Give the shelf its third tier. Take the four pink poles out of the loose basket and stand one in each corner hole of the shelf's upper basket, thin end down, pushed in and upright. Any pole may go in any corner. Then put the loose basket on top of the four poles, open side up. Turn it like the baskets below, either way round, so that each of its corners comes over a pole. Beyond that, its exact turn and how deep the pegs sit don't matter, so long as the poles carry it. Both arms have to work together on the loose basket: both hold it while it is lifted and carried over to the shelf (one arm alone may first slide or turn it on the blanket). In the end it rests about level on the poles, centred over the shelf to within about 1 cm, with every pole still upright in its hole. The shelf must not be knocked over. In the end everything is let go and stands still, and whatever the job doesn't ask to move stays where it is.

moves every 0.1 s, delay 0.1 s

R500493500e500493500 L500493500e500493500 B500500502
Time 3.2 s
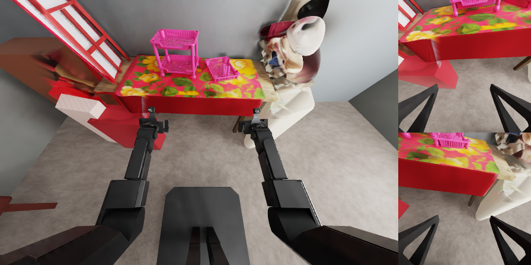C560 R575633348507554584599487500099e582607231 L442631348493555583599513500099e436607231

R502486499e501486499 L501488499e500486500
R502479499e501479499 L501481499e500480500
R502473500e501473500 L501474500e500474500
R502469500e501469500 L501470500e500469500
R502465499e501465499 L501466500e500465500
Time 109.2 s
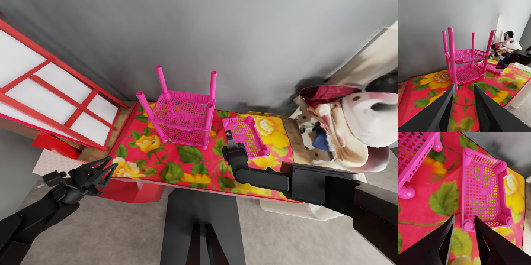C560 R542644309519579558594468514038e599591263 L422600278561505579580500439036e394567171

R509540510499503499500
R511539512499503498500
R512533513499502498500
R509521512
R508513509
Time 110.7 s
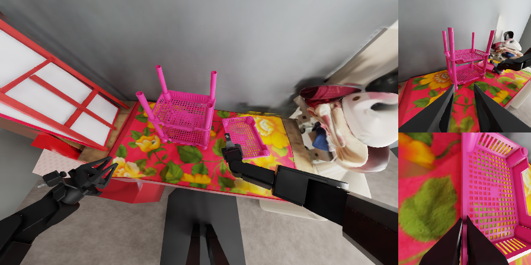C560 R546663316520580557594467512006e594596259 L422600278561505579580500439036e394567171

hold
hold
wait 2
R501500496500498500494 L506502500500502502500
R503500494500496500494 L512503500500503503500
R509500486499491500494 L527507500500507507500
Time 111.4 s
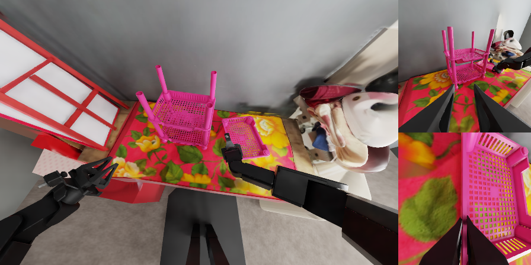C560 R546663316520579558594467513006e597595257 L422602278561507579579502439036e394568172

R516501478499486500494 L543509500501511511500
R527501470499482499494 L561506502502514513500
R533501465499480498494 L571508501502516515500
R536501465498479498494 L578507500502518514500
R535502465498478498494 L578507500502518515500
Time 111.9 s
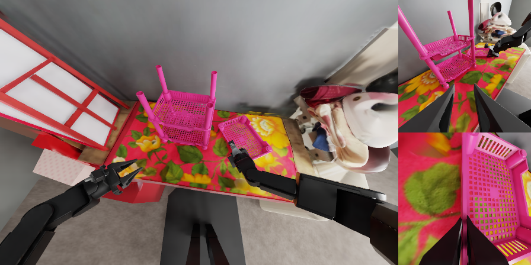C560 R553663306498578563585468542007e611587251 L448611277572531562558520421036e396575179

R536501468498478498494 L578506501502518515500
R537501469498478497494 L579506501502518514500
R541501472498479497494 L579507503503517513500
R540501475498478497494 L578509504502516512500
R542501480499479496494e524465493 L577511506501515510500
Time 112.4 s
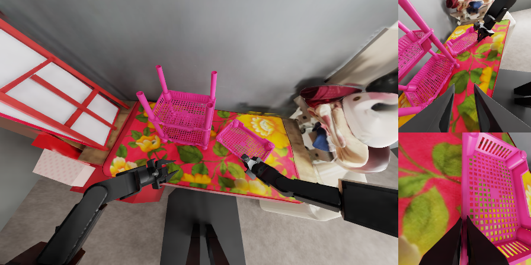C560 R564663293471578556561469573007e627572247 L482621278572556540525533409036e405592198

R546503484500479495494e520468495 L575514510502513509500
R549502492501481495494 L572520512501511508500
R552503494500482494494 L572527511498510508500
R548503497500486493494 L571528512498510509500
R544504498500489493494 L571528512498510509500
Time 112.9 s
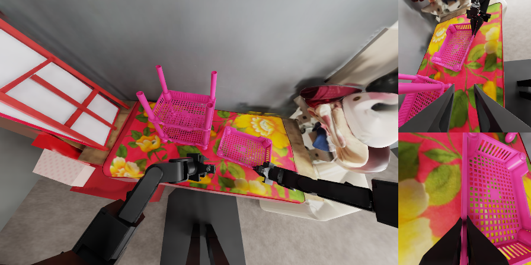C560 R575663286452576543530468590007e634561246 L515631284567569528500538408036e427608221

R535504498500493494494 L565527510498510509500
R531503499499497494494 L560526508497509509500
R527503500500499494494 L549522507498507507500
R526503498499500494494 L541517505498506505500
R524502499499501495494 L526513502499504505500
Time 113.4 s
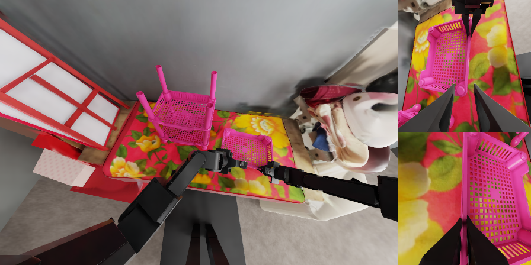C560 R578663286449576540522467592007e635558247 L540642289560578519483535408036e448611239

R523502499499501495494 L519508501499503503500
R523502499500501495494 L512503500e506497512
R522502499500501495494 L507501501e502497510
R519502499499501496494 L505499500
R512503499499500497494 L502501499
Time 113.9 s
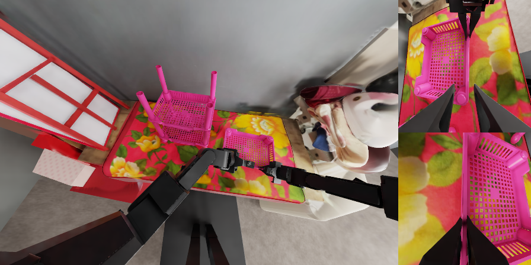C560 R582663287451577540521466592007e635557247 L544643290559579517481534408036e452610244

R509502500 L502501499
R508501500 L502501499
R507501499
R506501499
R506501499
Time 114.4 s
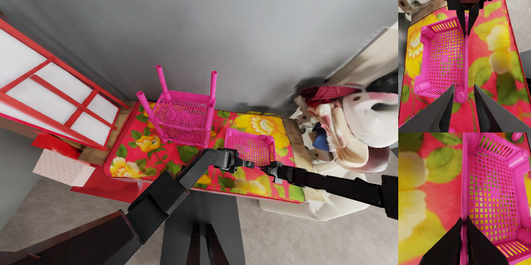C560 R583663287451578540521466592007e635557247 L545644290558580517480534408036e452610244

R505501500
R505501500
R504501500
R504501499
R504500499
R504500499
R503500500
R503500500
R503500499
R502501499
hold
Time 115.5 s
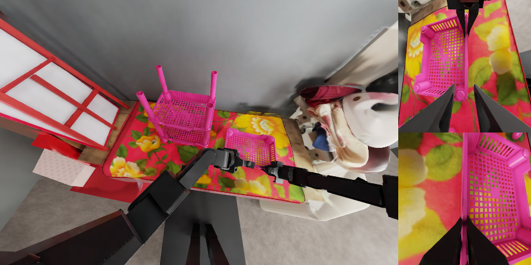C560 R584663287452578540521466592007e635557247 L545644290558580517480534408036e452610245

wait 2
L502505501
L503511502
L506524504500501501500
L508534506
L509535505500501503500
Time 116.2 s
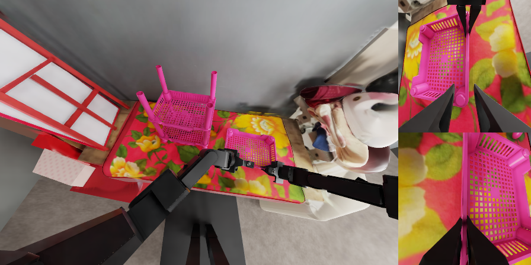C560 R584663287452578540521466592007e635556247 L547651292559579517481535408036e453609248

L511530502500501503500e509494518
L511521500e508494516
L508515500
L506509500
L506506499
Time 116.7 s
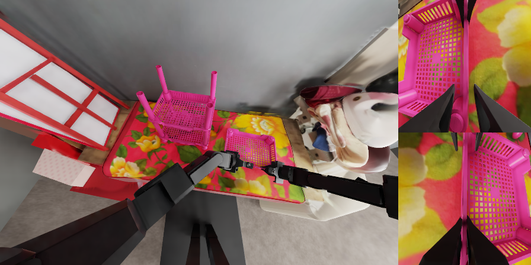C560 R584663287452579540521466592007e635556247 L551661293558580516479534408036e456607253

L503502500
hold
L501500501501501500464
L501499501501501500464
L500500501501500501480
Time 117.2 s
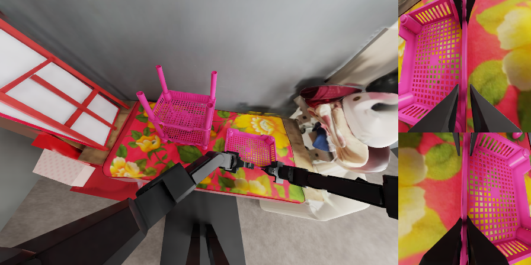C560 R584663287452579540521466592007e635556247 L552661293558580516479534408007e457607254

L501499500500500500494
L501499500500500499494
L501499500500500500494
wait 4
R500495500 L501494499
R499490500 L501489499
R499476500 L500477500
R497464500 L498465502
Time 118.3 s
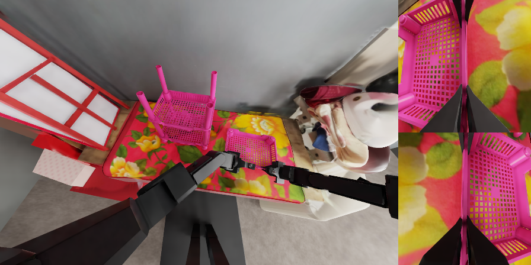C560 R585661285453580538520468592007e637552246 L553659292556582514476532408007e458607254

R497446502 L498447507501498497494
R496436504 L498437507502498497494e494499502
R497428505503500501494 L498430509503498496494e497498506
R495426506503500502494 L496427512505500497494
R494425507503500502494 L495426513504499498494
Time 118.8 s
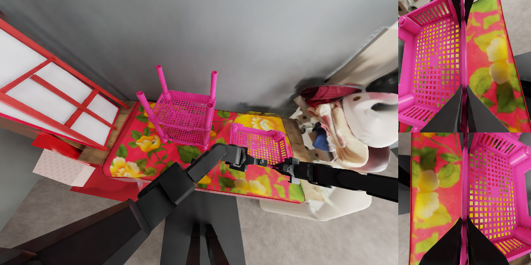C560 R585635283454581536520469593007e643533239 L553633290556582512476530408007e460607254

R496425507503500501494 L496426512504498497494
R496425506504499501494 L496427512504498497494e506490524
R495425507504499501494 L495427511504498497494e501484537
R493426505504499501494 L493428512507500499494
R493427503504498501494 L493431508505499499494
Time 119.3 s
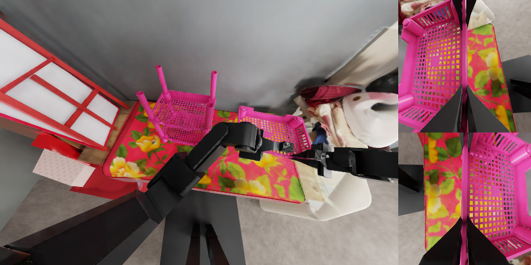C560 R586606285454581537521469593007e645511228 L554602291558581512478530407007e465601263

R495427503504498501494 L495432506505500499494e467430596
R489428502504497501494 L487433510509502502494e468414595
R487429502504497500494e487465471 L485434509508501502494
R486430501503497500494e486467474 L485437506505500501494
R472440504502496500494 L471448510504499501494e469428538
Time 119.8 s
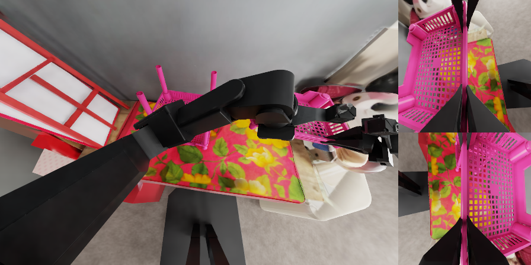C560 R587573286454580538523469592007e641495214 L555568292560579513479531407007e457571298

R458448512504495500494 L456455518504499502494e452435528
R440469516504494501494 L438474524504498502494
R432485521504494502494 L430491528503496502494
R426495518503493504494 L425502525500496501494e412481487
R427495520505493505494 L425502526501496501494e410473481
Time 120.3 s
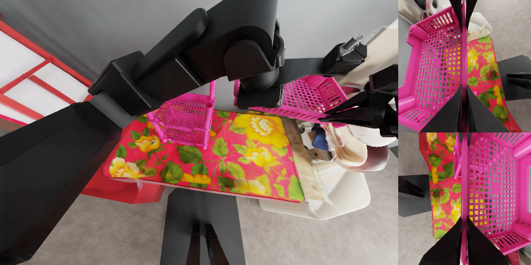C560 R565558294458583537521470593007e642516229 L533553299561578513479532408007e434547306

R426490519505493505494 L423500526503496503494
R429489516504494503494 L428500524503496502494
R430491514504494503494 L428501523501496502494e427474462
R430492513504494503494e453511577 L428502522499496502494e431471458
R432492514503494503494e451498570 L427503524500496504494
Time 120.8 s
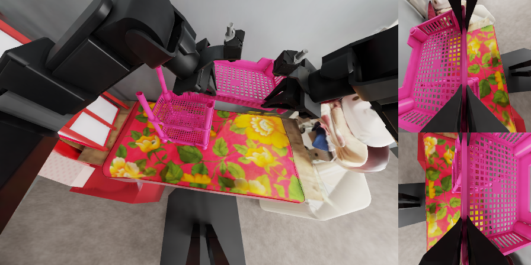C560 R533558305454581537520468593007e626549270 L501552310560578516480535409007e401539293

R435492516502495501494 L432504524500496502494
R439495515502496502494 L435505522499495502494
R443496513502496503494e453492543 L439508520498495501494
R447497512501497502494e459484537 L443510519498496501494
R449496512503497501494 L444510519498495501494
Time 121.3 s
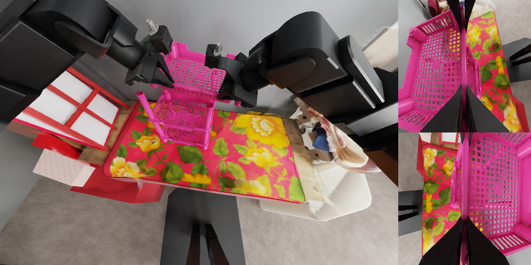C560 R508560314455581536517468593007e605548294 L475554318559579516479535409007e383533277

R453498510502497502494 L449508517499495501494
R459498506501497503494e468484522 L455510514499496501494
R470494504502498503494e481475517 L466506511500496501494
R480490501503497501494 L474503507499496501494
R486491495501497502494 L482501503499497501494
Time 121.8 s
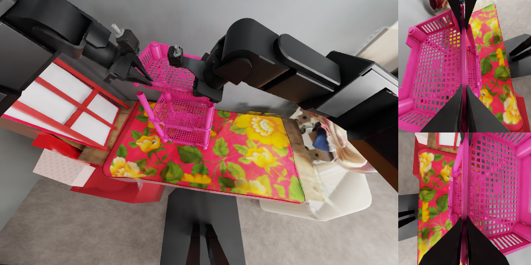C560 R493562319455581537517467593007e592542303 L461556324559579517480535409007e378533270

R489491494501497503494e494493504 L486502501499497501494
R491489493502497503494e496492503 L487502500500497501494
R492489494502497502494 L488501500
R492489493502497503494 L489502500
R492489493502497503494 L489501500
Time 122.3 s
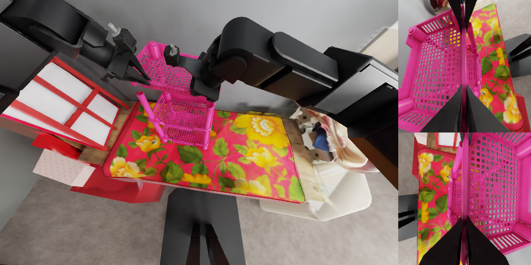C560 R492562320455581537517467593007e591541304 L460556324559579517480535408007e378533270

R493491493502497502494 L490501500
R496493495 L492501500
R498495497 L494502500
R499496497 L495502500
R499497497 L495502500
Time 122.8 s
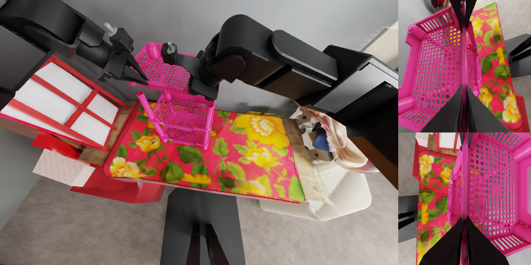C560 R491561319454580537517467593007e590539305 L459556324559579518481535408007e377533268

R499497497 L495502500
R499497497 L495502500
R499497497 L496502500
R499497497 L496502500
R499497497 L496502500
R499497497 L496502500
R499497497 L496502500
R499497497 L496502500
R500497497 L496502500
R498497496499500498494 L494505500498500498494
R496498495498501496494 L493508501497501496494
R495499498499501497494e494476507 L492507503498500497494
R496501500499500498494e497471506 L493509504498499499494
R500500502500500496494 L496509503498499498494
R499504501499501497494 L496510504498500498494
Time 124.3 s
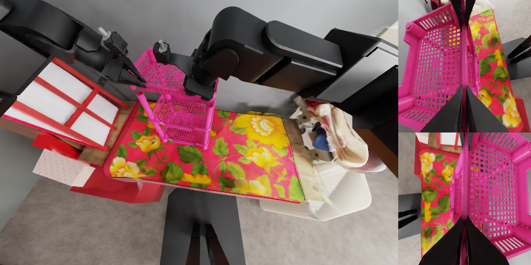C560 R489560318458583536516468593007e587531307 L457558323564575514481533408007e376535267

R499507501e498481503 L496511504
R500508502e500477502 L497510505
R503503504 L500507505
R504504502 L501504504
R504504502 L502504504
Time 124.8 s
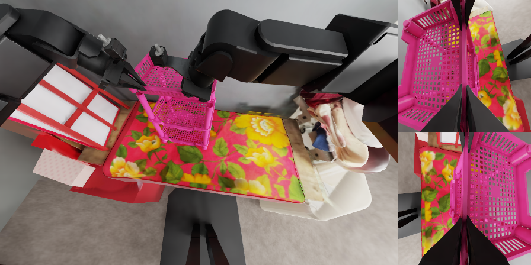C560 R488561317459584536516468593007e586525308 L456561323565575513481532407007e376537266

R504504502 L502504504
R504504502 L502504504
R504504502 L502503504
R504503502 L502503504
R503503502 L502503504
R503503502 L502503504
R503503501 L501503504
R502502501 L501503504
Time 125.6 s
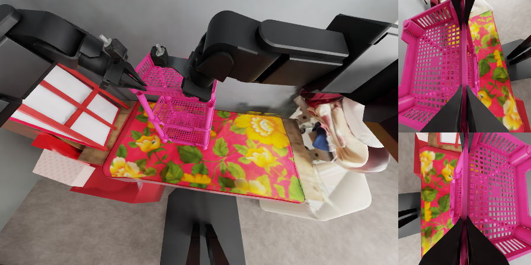C560 R488562317459584536516468593007e586525308 L456561323565575513481532407007e376537266

R501501501 L500502503
L499502502
L499502502
L499502502
L499502502
L499502502
L499502502
L499501502
L499501502
L499501502
L499501502
R501502501499500502494 L500500503500499502494
R503503502499499504494 L501499503500498504494
R504504503500500504494e510496496 L503498502500499504494
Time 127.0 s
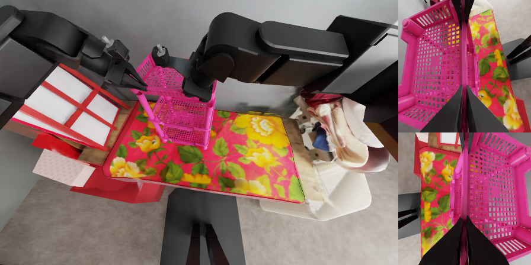C560 R488562318458583535516469594007e587526308 L456562324563576513481532407007e377537267

R504502503500500503494e508493497 L502497501500499504494
R504501500 L503497499
R504500500 L502497499
R503500500 L502497499
R503500499 L502497499
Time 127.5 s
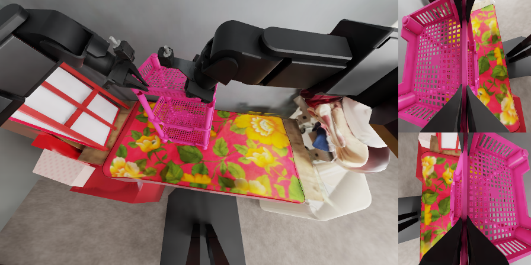C560 R489563319453582534517470594007e590526307 L457562325560579514482530406007e377535268

R503500500 L502497499
R503500499 L502497499
R503500499 L502497499
R503499499 L501497499
R503500499 L502497499
R503500499 L502497499
R503499499 L502497499
R503500499 L502497499
R503500499 L501497499
R503500499 L502497499
R503500499 L502497499
R504502499502500500494 L502497498502501502494
R505505499503499502494 L504498497504500503494
R505506497502499502494 L504499497504501503494
R503505496 L502499496502502502494
R502504497 L501499498
R502505497 L501499499
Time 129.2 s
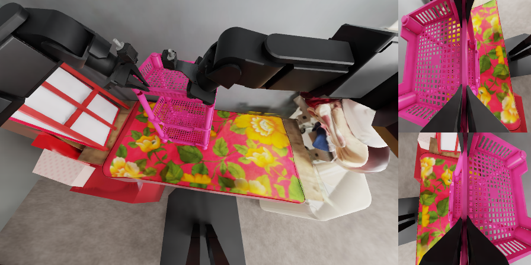C560 R489564319451579536517468593007e591527306 L457563324558580516482532407007e377535268

R502504497 L501499499
R502504497 L501499499
R503504497 L502499498
R503504497 L502499498
R502504497 L502499498
R502504497 L502499498
R502504497 L502499498
R503504497 L502499498
R502503497 L502499498
R502504497 L502499498
R502504497 L502499498
R502504497 L502499498
R502504497 L502499498
R503503497500500499524 L502499498501501500524
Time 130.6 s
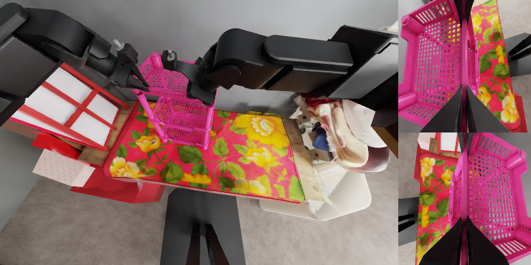C560 R489564319451579536517468593007e591527306 L457563325557580516482532407007e377536268

R502504497500500499524 L501499498501501500524
R501503497500499499519 L503498497500501499519
R497502495 L504496497
R496500496 L503497497
R496500496 L502497498
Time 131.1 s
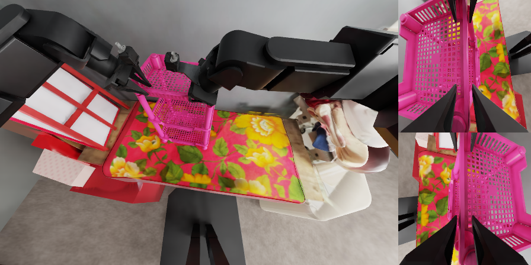C560 R491565319452580537518468593028e592527306 L456564325556581517481532407029e377536268

R497501498 L501497499
R500499498 L499496499
R501496497 L497495499
R505490495 L493490498
R507483494 L489485498
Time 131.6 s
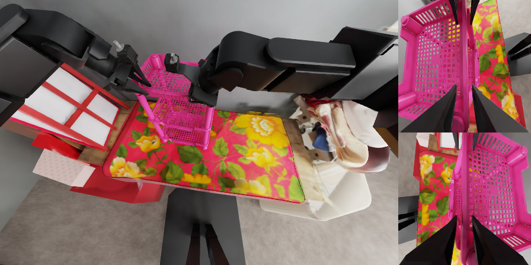C560 R491566317453581536516468593028e593526305 L456562324558580516482532407029e376534267

R511476492 L484479498
R516467494 L481478496
R516464495503501502500 L480477496
R515467494503501502500 L480477497
R513473495e514475492 L483483500
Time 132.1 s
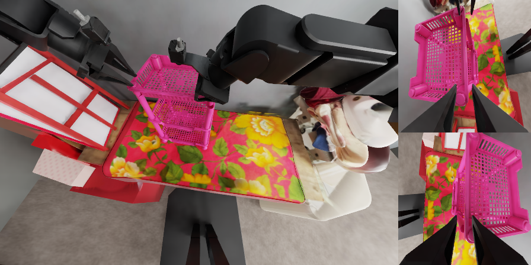C560 R497557312453581534516470594029e597522303 L450551321558580516480533408029e374528263

R511477496e512474492 L486487501
R508484501503501500500 L492495501
R504495501 L495499502
R502498502 L497501502
R502498502 L497501502
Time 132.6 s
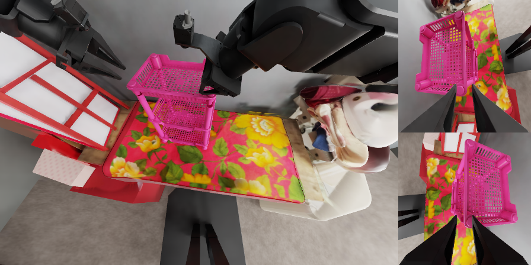C560 R499550311452580536517468593029e600516301 L447547320558580517481533408029e372524261

R502497502 L498501502
R502497502 L498500501
R502498502
R502498502
R501498501
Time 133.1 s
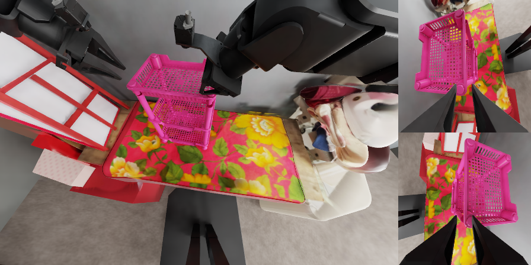C560 R500550311452580536517468593029e601516301 L446547321557580517481533407029e372523261

R500498501
hold
hold
hold
hold
hold
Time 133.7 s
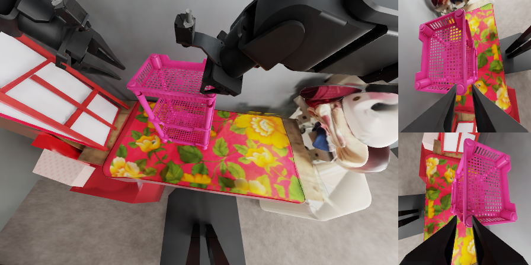C560 R500550311452580537517468593029e601515301 L446547321557580517481533407029e372523261

hold
hold
hold
hold
hold
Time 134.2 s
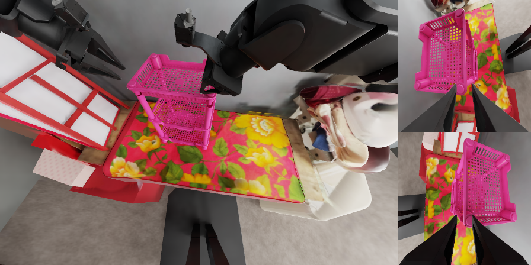C560 R500550311452580537517468593029e601515301 L446547321557580517481533407029e372523261

hold
hold
hold
hold
hold
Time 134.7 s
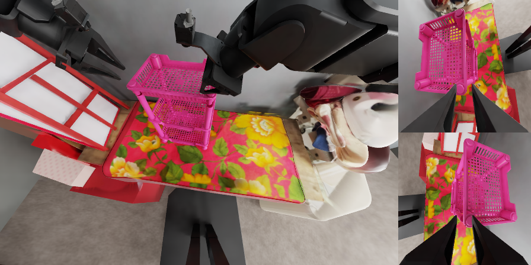C560 R500550311452580537517468593029e601515301 L446547321557580517481533407029e372523261

done
